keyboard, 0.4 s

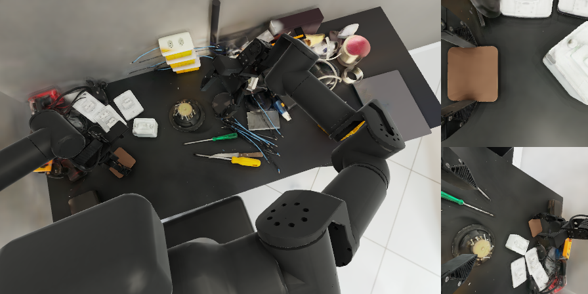R -44 705 324, -63 70 -33, -47 -1 88, 105. L -388 887 163, 0 100 -1, 77 0 -64, 91. Camera 887, 0 97 25, 100 0 0

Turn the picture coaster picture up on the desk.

R> r3 w1 k1 j2 x1 L> d16 r43 w8 q1 l3 x11
